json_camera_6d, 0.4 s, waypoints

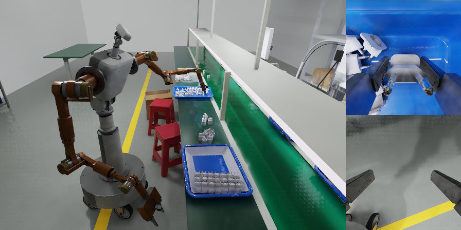R -77 577 1174, 46 85 24, -32 42 -85, 84. L 355 -240 2280, 37 83 41, -3 45 -89, 43. Base. Head 48 45. Camera 857, 0 -89 -45
{"right": {"position": [-0.077, 0.577, 1.174], "rotation": [0.825, -0.316, -0.468, -0.321, 0.419, -0.849], "gripper": 0.084}, "left": {"position": [0.355, -0.240, 2.280], "rotation": [0.930, -0.314, -0.192, -0.031, 0.455, -0.890], "gripper": 0.043}, "base": [0.000, 0.000, 0.000], "head": [0.836, 0.786]}

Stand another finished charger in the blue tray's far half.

{"right": {"position": [-0.077, 0.577, 1.174], "rotation": [0.825, -0.317, -0.468, -0.321, 0.419, -0.849], "gripper": 0.084}, "left": {"position": [0.355, -0.280, 2.237], "rotation": [0.924, -0.294, -0.243, -0.089, 0.454, -0.886], "gripper": 0.042}, "base": [0.000, 0.000, 0.000], "head": [0.834, 0.784]}
